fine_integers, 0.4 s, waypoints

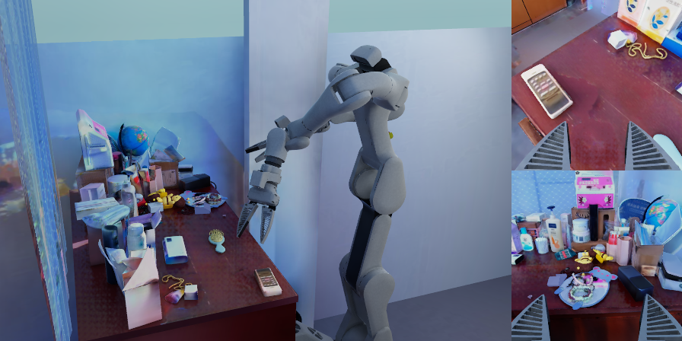R 356 -263 167, 93 -1 -37, -2 -100 -1, 118. L 556 287 85, 44 39 -81, 69 -73 3, 74. Camera 1048 1688 853, -32 -88 -34, -94 34 0
35575,-26275,16659,25980,-340,17634,11846,55637,28729,8543,-26051,-10508,-8638,7433

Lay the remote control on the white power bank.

35575,-26275,16659,25980,-340,17634,11846,54896,42312,6894,-22633,-15315,-7776,7624
